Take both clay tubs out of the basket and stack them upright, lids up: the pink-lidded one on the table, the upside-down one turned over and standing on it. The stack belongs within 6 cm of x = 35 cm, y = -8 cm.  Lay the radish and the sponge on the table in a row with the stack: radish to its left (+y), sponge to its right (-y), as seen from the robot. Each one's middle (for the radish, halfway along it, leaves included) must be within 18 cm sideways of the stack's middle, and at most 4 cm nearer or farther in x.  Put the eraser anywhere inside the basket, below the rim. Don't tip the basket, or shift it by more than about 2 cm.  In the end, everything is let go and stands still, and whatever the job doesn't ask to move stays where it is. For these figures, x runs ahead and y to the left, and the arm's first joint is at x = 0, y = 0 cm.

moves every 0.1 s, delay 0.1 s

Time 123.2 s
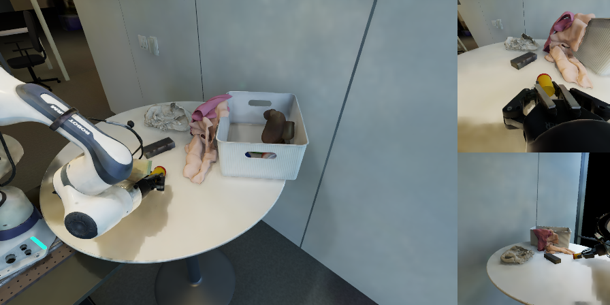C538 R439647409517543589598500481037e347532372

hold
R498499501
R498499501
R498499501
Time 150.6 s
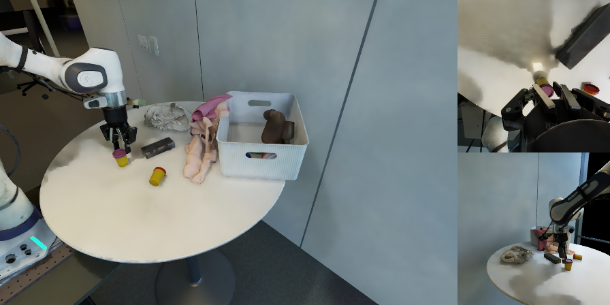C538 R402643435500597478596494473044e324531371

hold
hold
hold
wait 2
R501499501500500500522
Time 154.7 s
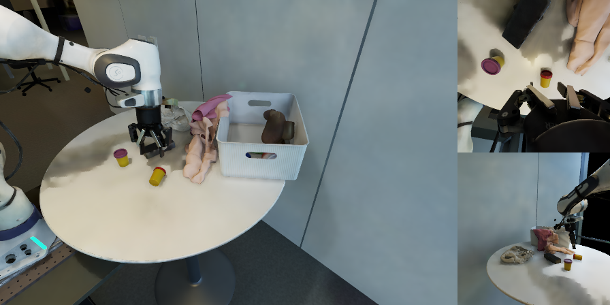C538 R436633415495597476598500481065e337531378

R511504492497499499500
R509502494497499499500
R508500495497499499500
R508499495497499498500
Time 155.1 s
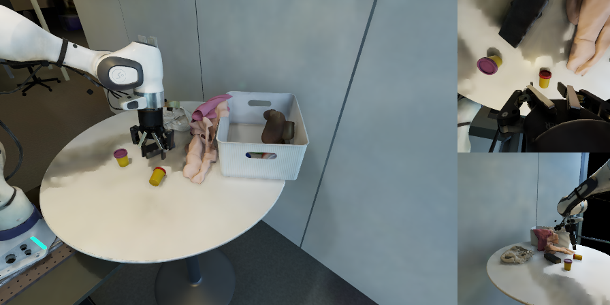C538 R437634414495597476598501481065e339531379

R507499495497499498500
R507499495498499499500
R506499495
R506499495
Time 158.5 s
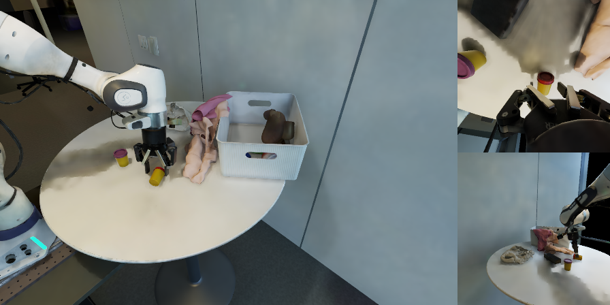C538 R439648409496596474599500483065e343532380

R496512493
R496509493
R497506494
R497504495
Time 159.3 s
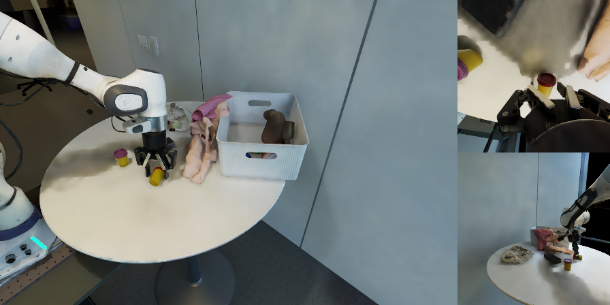C538 R439651408496596474599500484058e344532381

R496502496500501499460
R496502496500501499460
R496502496500501499461
R496502496500501499462
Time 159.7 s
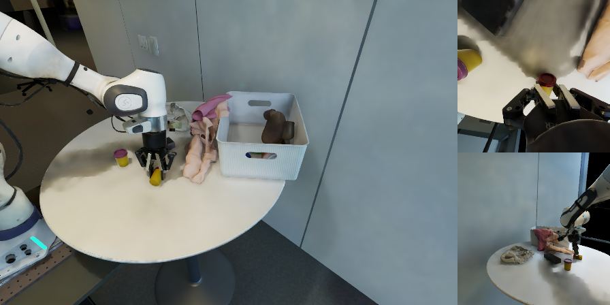C538 R439651408496596474599499484038e344532381

R496502496500501499462
R496502496
R495502496
R495502496
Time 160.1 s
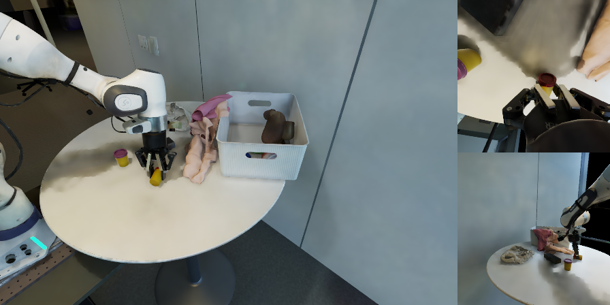C538 R439651408497596474599499484038e344532380

R495502496
R495502497
R495502497
R495502497
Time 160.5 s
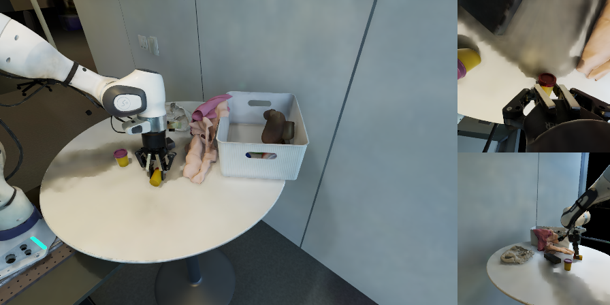C538 R439651407497597474599498484038e343532380

R495502497
R495502498
R496502499
R497502499
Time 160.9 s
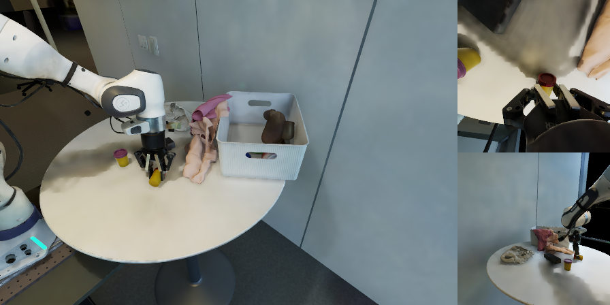C538 R438651407498597474599498483038e343531380

R497502499
R497502500
R497480500
R497459500
R493447503504499503490
R492440507509496504490
R487448513516493506490
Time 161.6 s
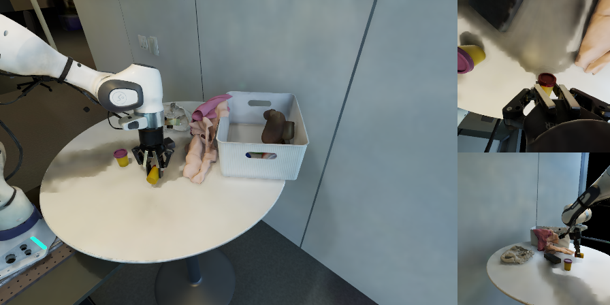C538 R438645406497597474598498482038e339531378

R482458515521491507490
R480467516524490509490
R478472516525489509490
R477474517526488509490
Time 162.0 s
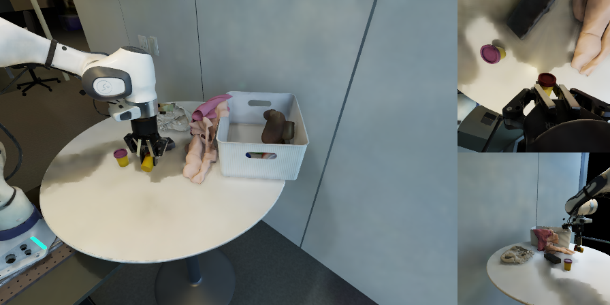C538 R434634409493599491599506489038e332531373

R476474519527488509490
R475473521527487508490
R475472522527487508490
R475472523527487507490
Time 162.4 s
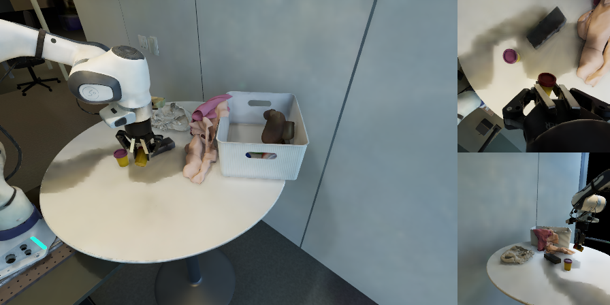C538 R428630412485598514599515500038e328531369

R475473524528487507490
R475474524529488506490
R475476524529488506490
R475477524529489505490
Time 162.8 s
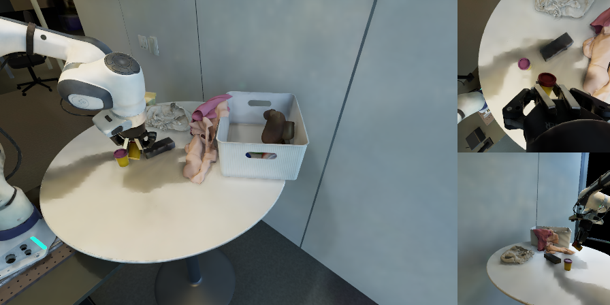C538 R422626416477591535597520513038e326531365

R475478524529489504490
R475479525530490503490
R475479525530490502490
R475480524530491501490
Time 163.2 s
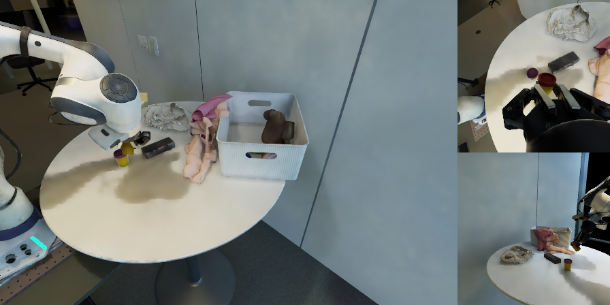C538 R415625420470579554595519525038e325532361

R475481524531491501490
R475482524531492501490
R476482523531492500490
R477483522531493500490
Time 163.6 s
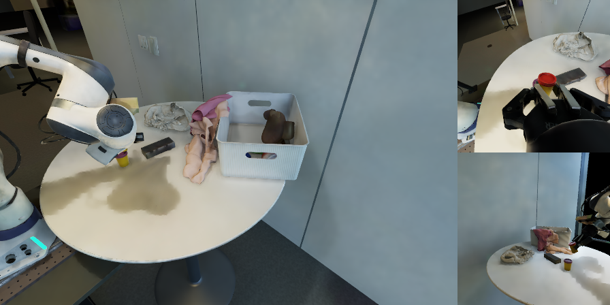C538 R408624425464562570592514536038e325533358

R479483522531493500490
R484489519527494500490
R491495515521495499490
R498497512515497499490
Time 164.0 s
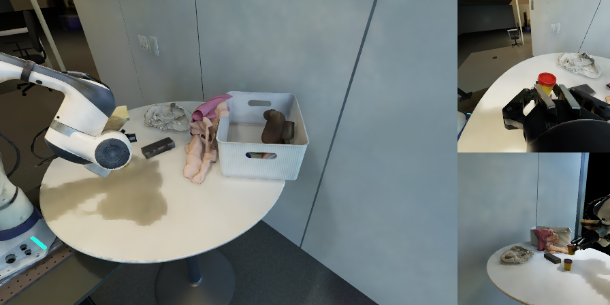C538 R399625430459543581590505543038e327533356

R504498509511497499490
R507497507508498499490
R509497506507498499490
R509496506506499499490
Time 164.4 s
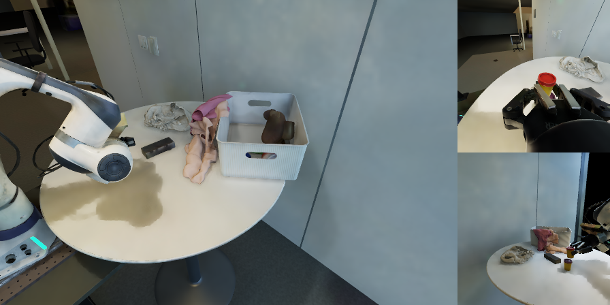C538 R397628431458538582589502545038e330533357

R509496506506499499490
R509496506506499499490
R509496506506499499490
R510494505505499499490
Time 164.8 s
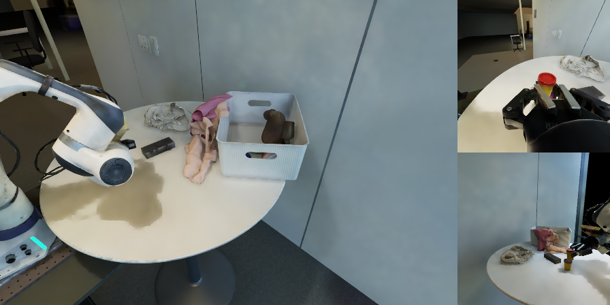C538 R397631431458538582589502545038e333532359

R510491505505499499490
R510489506505499499490
R511487506505500499490
R511487506505500499490
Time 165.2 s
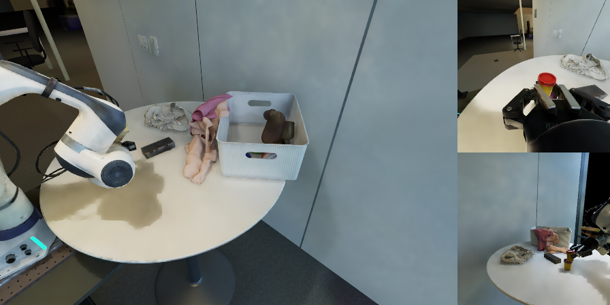C538 R397632431457538582589502545038e334532360

R511487506505500499490
R511487505505500499490
R511487505505500499490
R511487505505500499490
R511487506505500499490
R511487506505499499490
R509489504504499499490
R509490503504499499490
R509490503504499499490
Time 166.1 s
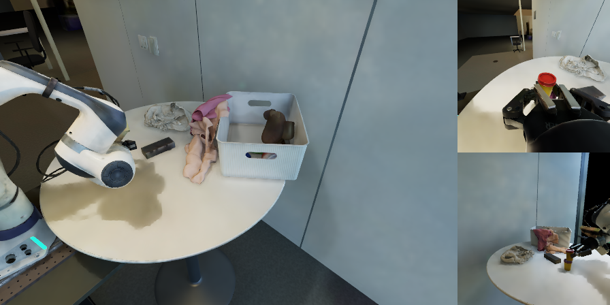C538 R398632432458536583589501545038e334532360

R508490503504499499490
R508490503503499499490
R508490503503499499490
R508490503503499499490
R508490503503499499490
R508490503503499499490
R508490503503499499490
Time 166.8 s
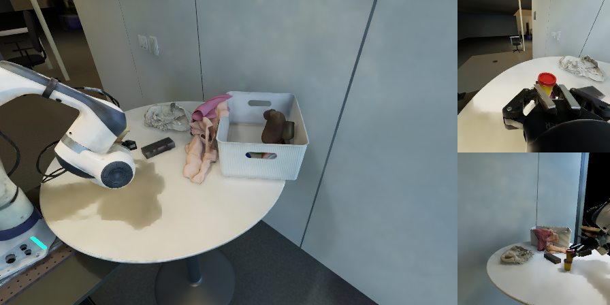C538 R398631432458536583590501545038e334532360

R507492503503499499490
R505495502
R503499501
hold
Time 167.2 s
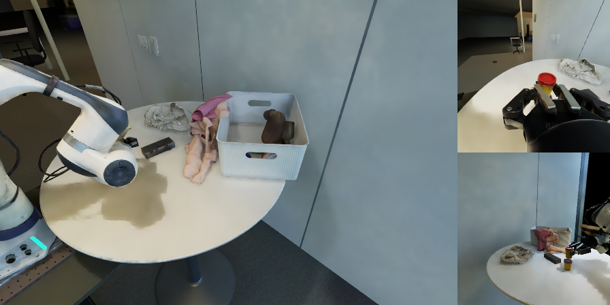C538 R399629432458534584589499545038e335532360

hold
hold
hold
hold
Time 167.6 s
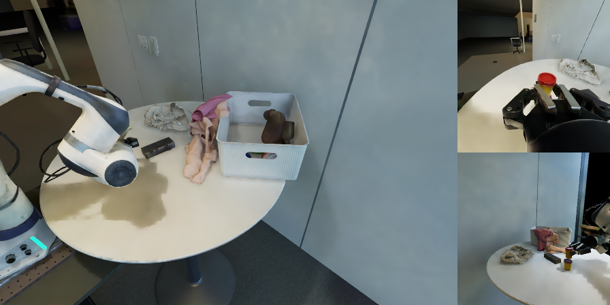C538 R400629432458534584589499545038e335532360

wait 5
R500502500
R500505500
R500508500
R500510500
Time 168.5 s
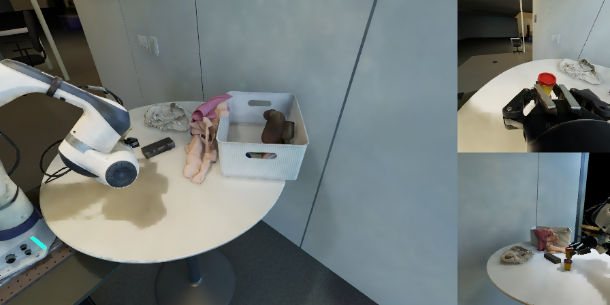C538 R400630432458534584589499545038e336532361

R500511500
R500512500
R500512500
R500512500
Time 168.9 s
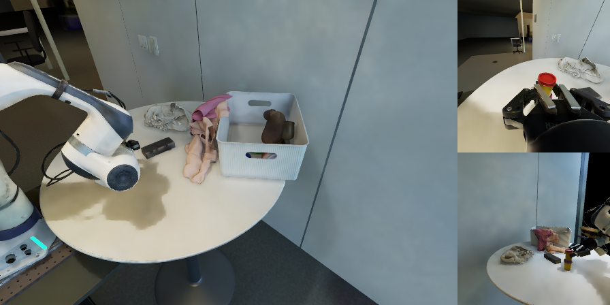C538 R400632432458534584589499545038e338532363

R500511500
R500500500
R500500500500500500490
hold
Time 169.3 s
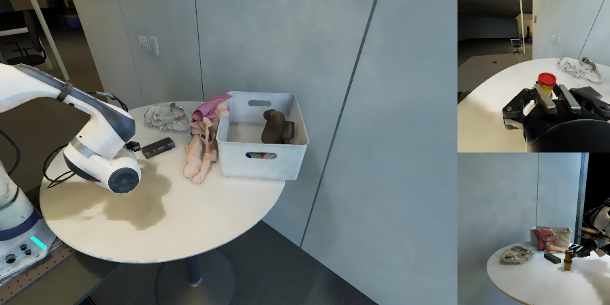C538 R400633432458533584589498545038e340532364

hold
R499500500500500500524
R499500500500500500524
R499500500500500500524
R500500500500500500517
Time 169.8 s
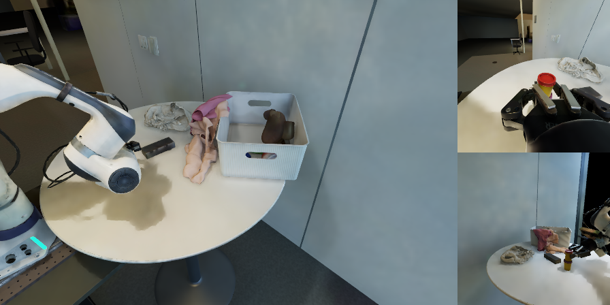C538 R400633432458533584589498545049e340532364

R500501500500500500508
hold
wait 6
R505490489
R510479479
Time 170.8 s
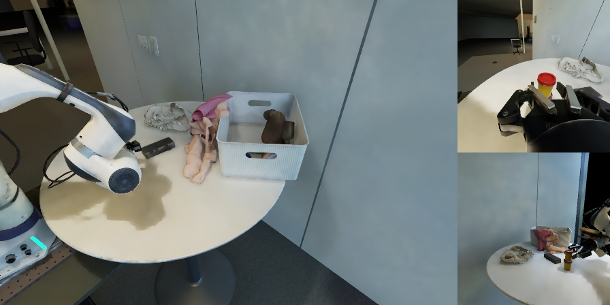C538 R400633432458533585589498545062e340532364

R513462472496501500500
R513450467491502499500
R514439470487505499500
R515431475484507498500
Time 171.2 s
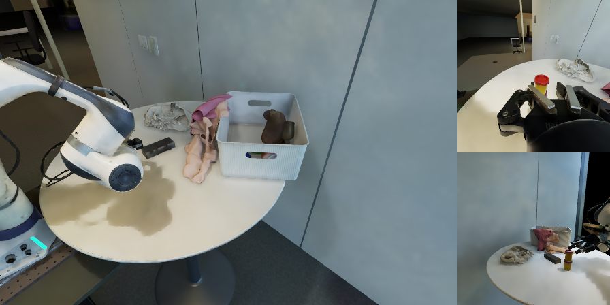C538 R405625426458535584589499545062e337532361

R522442484484508498500
R529456491484508498500
R531474495484507498500
R538490499484507498500
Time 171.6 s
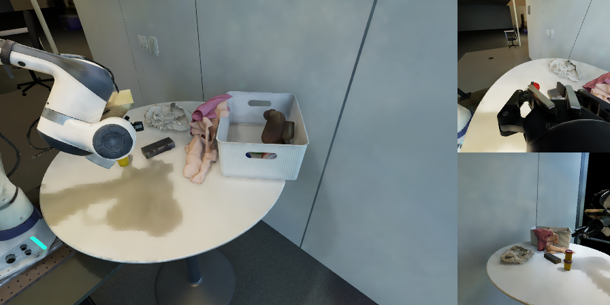C538 R413607422464545582592501539062e327533355

R544498501484507498500
R550501502484508498500
R541503502486506499500
R543502503487506499500
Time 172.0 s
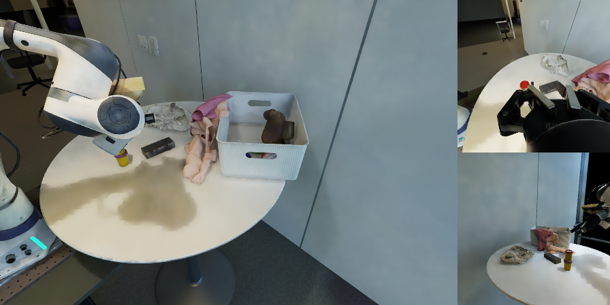C538 R424604423470554579594503533062e330533358

R546501503486507499500
R551499504486508499500
R542499503488506499500
R543498504488506499500
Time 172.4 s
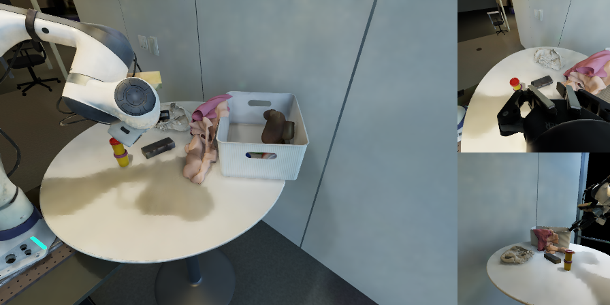C538 R435604424475561575596505529062e337532364

R547498504488507498500
R552496504487508498500
R542497504489507498500
R544497504489508498500
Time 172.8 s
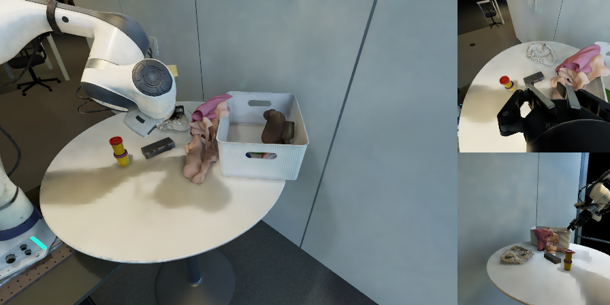C538 R447603425479568570597505524062e345532370

R547497503489509498500
R553496503488509497500
R543497502490508497500
R545498502490508497500
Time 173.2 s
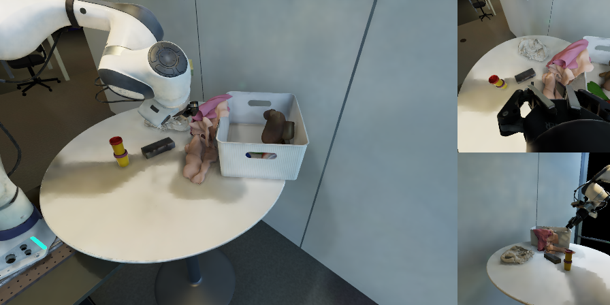C538 R459602426484574565598505519062e351533376

R548498502490509496500
R554496501490510496500
R544496500492509496500
R546497499492509496500
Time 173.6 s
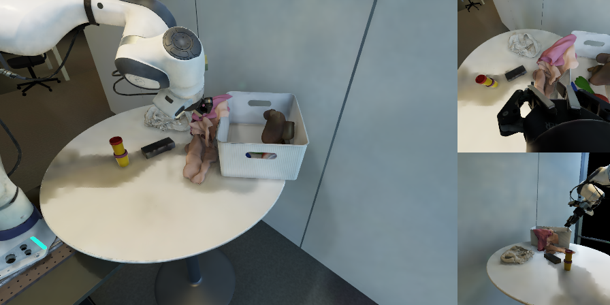C538 R470601428490579560599502513062e358535382

R550497497492510495500
R555496496492511494500
R546497496493510495500
R547497496494510495500
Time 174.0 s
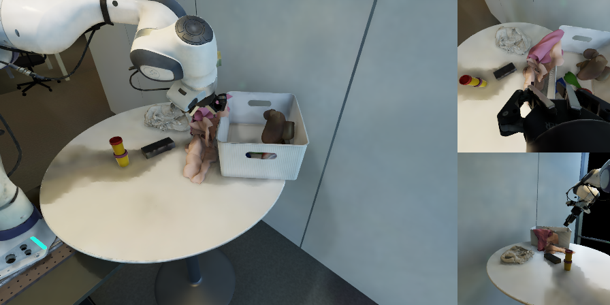C538 R482601428498584555600498507062e364538387

R550497495494511494500
R556496494494512493500
R546496495495510494500
R548497495496510493500
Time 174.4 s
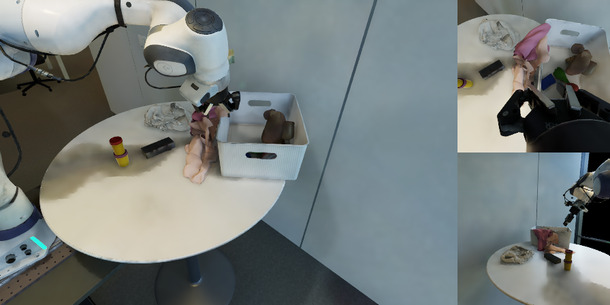C538 R494601428506587549600492501062e370542391

R551497495496511492500
R556496494496512491500
R546496494497511493500
R548496494497511493500
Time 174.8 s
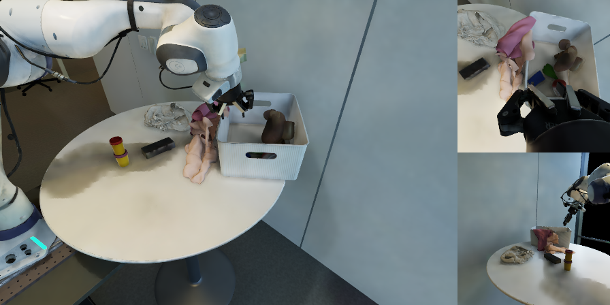C538 R506601427516589543599485495062e375546394

R551495494496511492500
R557495493496512490500
R547495494497510492500
R547503494496511493525
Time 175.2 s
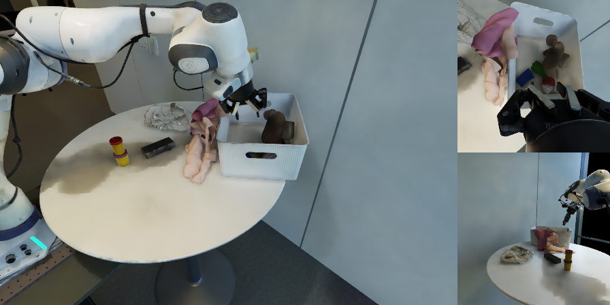C538 R517601427525589537597477489062e381552397

R549508493495513493525
R545508492496512494523
R536520491494513497513
R527530490493513499500
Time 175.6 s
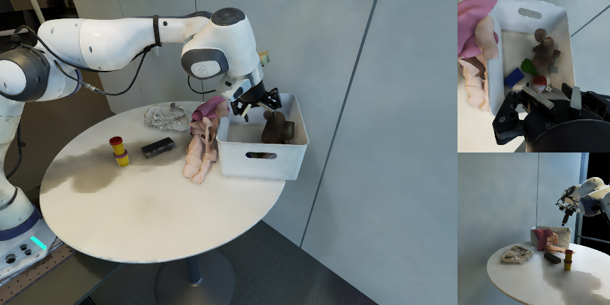C538 R528605427532590531595472483085e387558400

R521534489492513500500
R516532489493512501500
R512526491494511500500
R509519491495510500500
